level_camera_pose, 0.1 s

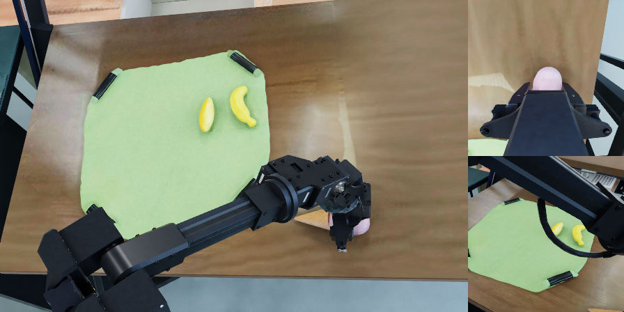R -1 708 230, 1 100 1, -9 1 -100, 42. Camera 730, -19 89 42, 98 21 0
R500677308501600501491501400042

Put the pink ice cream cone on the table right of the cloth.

R500677308501600501491501400056
